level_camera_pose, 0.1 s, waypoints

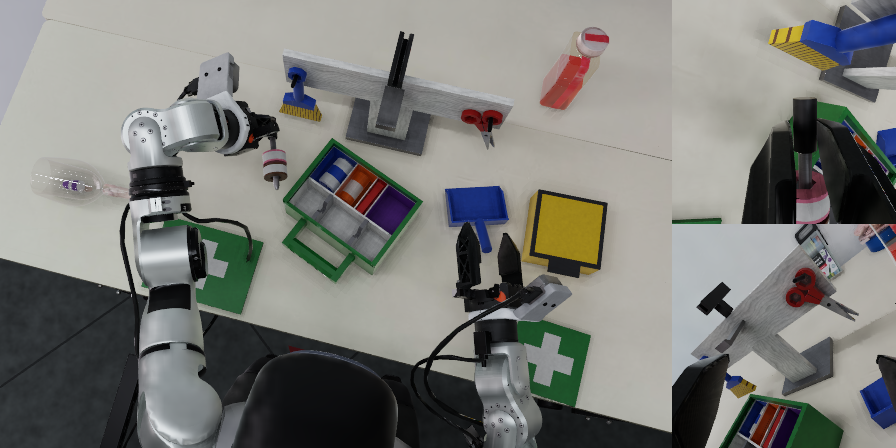R 188 781 190, -3 0 100, 70 71 2, 80. L -92 819 350, 44 83 35, 86 -50 11, 13. Camera 940, 0 97 26, 100 0 0
R547695297497500600570571502080 L477705338544583535586450511013

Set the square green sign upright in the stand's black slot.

R547695297497500600571571502081 L477705336545585527589458483000
